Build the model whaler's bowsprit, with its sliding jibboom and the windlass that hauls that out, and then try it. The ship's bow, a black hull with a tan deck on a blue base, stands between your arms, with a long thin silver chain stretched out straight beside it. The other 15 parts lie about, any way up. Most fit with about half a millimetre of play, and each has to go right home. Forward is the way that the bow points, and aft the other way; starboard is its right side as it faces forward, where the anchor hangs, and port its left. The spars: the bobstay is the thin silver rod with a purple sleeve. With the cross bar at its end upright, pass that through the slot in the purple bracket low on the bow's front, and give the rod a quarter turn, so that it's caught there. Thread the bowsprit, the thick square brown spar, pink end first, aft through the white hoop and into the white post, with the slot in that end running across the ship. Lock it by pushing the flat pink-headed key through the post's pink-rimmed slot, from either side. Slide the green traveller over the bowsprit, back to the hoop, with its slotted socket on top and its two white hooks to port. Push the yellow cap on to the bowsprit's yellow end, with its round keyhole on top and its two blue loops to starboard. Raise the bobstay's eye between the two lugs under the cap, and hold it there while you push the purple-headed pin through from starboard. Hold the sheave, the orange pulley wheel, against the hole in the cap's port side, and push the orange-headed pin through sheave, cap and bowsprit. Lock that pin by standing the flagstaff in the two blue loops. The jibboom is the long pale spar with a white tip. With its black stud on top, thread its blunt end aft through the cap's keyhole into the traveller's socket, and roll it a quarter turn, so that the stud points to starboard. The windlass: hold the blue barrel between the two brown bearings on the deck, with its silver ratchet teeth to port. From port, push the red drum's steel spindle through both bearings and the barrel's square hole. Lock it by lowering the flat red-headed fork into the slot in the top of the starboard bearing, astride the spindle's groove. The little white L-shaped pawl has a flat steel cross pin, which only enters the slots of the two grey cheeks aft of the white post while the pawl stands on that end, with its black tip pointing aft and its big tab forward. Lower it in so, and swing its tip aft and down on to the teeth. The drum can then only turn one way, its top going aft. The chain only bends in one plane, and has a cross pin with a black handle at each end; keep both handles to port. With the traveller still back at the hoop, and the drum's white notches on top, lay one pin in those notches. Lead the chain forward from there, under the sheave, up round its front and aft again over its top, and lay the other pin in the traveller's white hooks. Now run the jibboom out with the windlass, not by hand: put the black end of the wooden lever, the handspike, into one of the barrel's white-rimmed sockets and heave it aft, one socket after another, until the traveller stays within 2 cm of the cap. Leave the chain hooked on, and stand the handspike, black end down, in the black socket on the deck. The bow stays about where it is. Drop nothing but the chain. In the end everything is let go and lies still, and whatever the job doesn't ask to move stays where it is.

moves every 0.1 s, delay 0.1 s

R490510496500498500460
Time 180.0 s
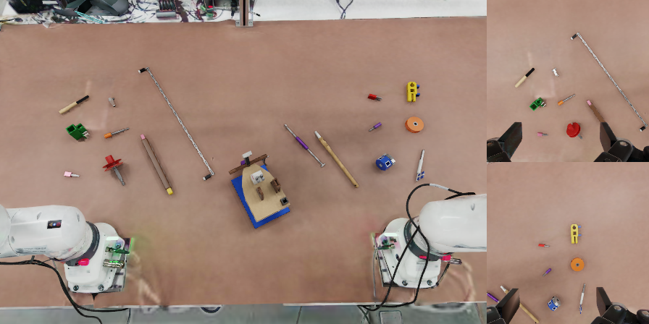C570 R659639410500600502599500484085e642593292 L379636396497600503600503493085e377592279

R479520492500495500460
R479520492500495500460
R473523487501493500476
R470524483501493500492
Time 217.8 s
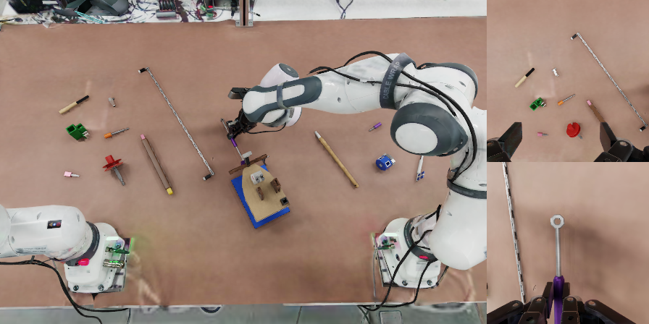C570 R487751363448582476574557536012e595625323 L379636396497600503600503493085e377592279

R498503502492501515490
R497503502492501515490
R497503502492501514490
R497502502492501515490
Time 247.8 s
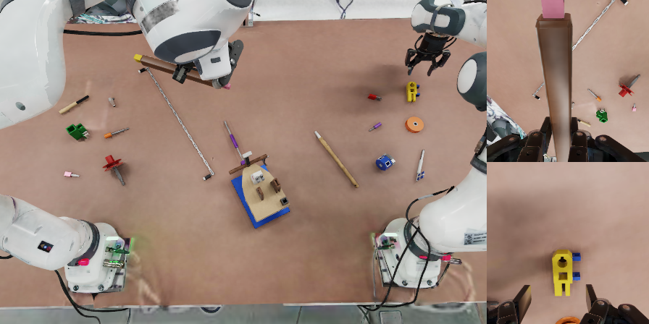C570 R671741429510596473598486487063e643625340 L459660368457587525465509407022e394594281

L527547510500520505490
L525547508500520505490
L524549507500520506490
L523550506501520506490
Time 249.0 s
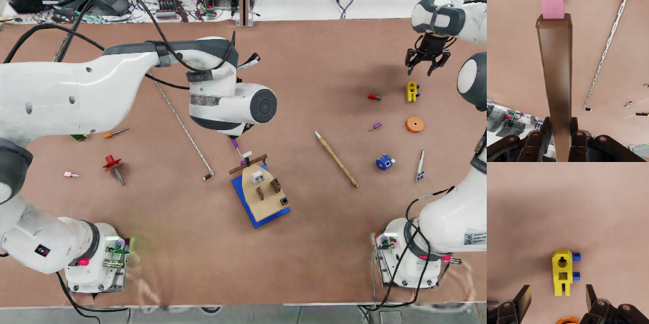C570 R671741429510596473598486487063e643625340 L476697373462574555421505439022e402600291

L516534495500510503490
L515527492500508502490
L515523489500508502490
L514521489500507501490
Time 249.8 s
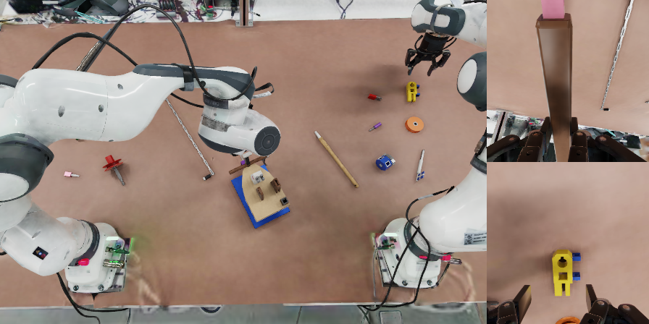C570 R671741429510596473598486487063e643625340 L483707369466569563412501452022e407603294

L507514490
L507514491
L505513493
L504512495
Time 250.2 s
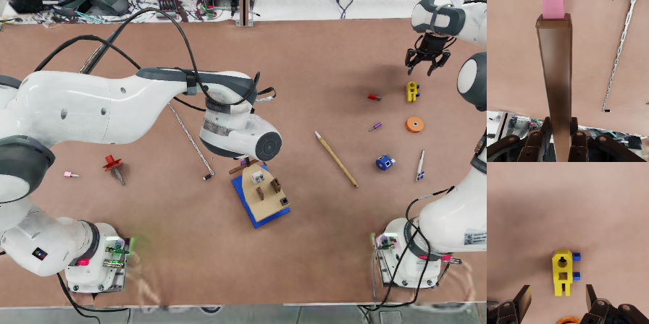C570 R671741429510596473598486487063e643625340 L485708367467569564412501453022e408603294

L503512496
L503511497
L503511497
L503511497
L502510498
L502508499
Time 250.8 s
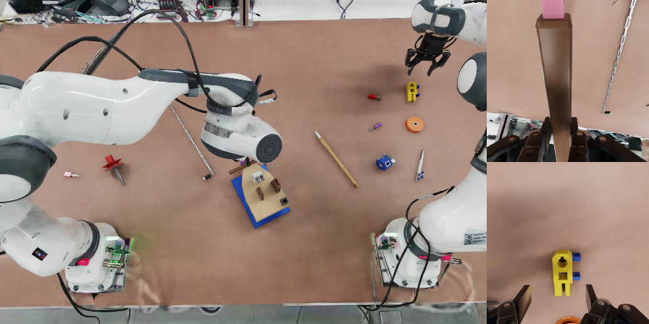C570 R671741429510596473598486487063e643625340 L485710366467570564412501453022e408603294

L501504501
L501501502
L501498503
L501497502
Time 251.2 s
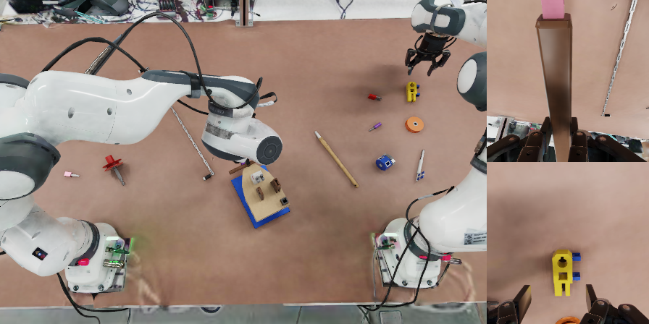C570 R671741429510596473598486487063e643625340 L485712366467570563412500453022e409604295

L501498501
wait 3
L502501495
L504503492
L504503491
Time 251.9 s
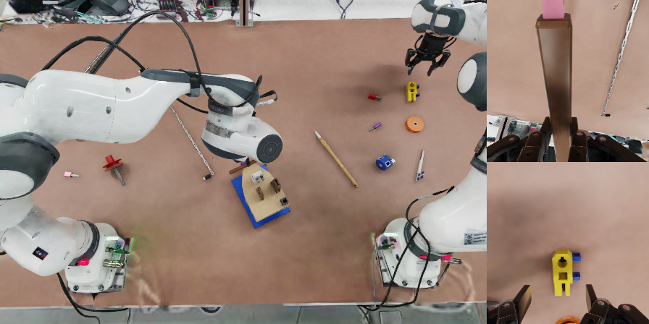C570 R671741429510596473598486487063e643625340 L486711366467570563412501453022e409604295

L504504490
L503504490499500501490
L503504489
L502503490
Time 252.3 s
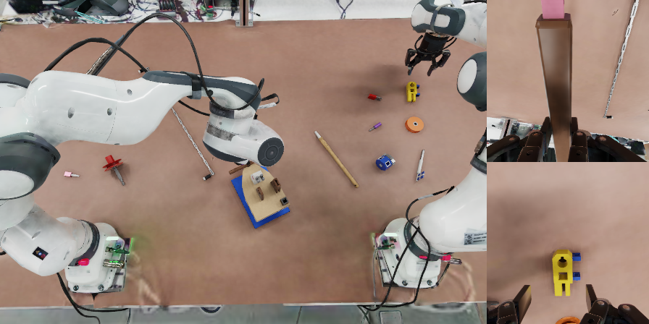C570 R671741429510596473598486487063e643625340 L487712364468571563411501454022e409604295

L502503490
L502503489
L501502490
L500502492
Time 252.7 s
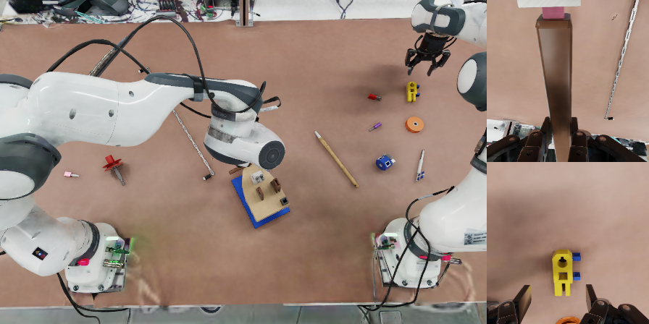C570 R671741429510596473598486487063e643625340 L489712362469571563410501455022e409604295

L499501494500497501490
L498501495500497501490
L497500495500497501490
L497500495500497501490
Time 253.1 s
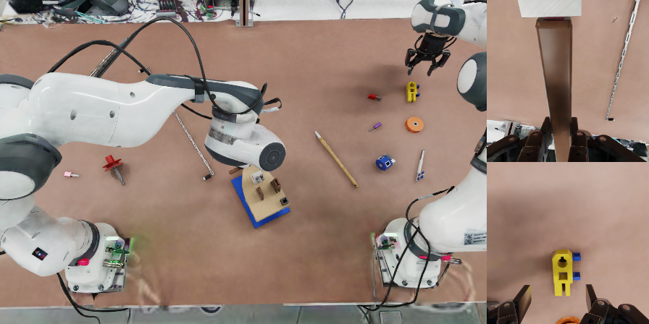C570 R671741429510596473598486487063e643625340 L489713362469571563411501455022e410605295

L498501495
L499501496
L499501497
hold
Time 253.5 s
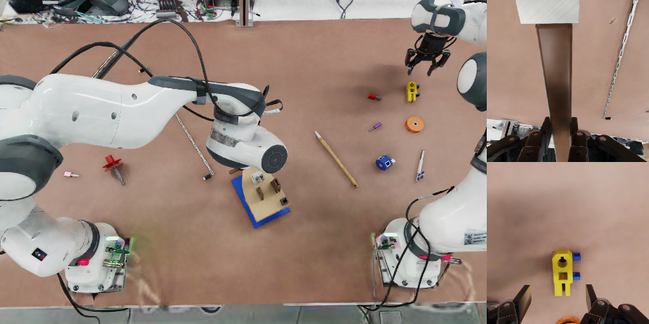C570 R671741429510596473598486487063e643625340 L489712360468571563411500454022e410605295

hold
hold
hold
hold
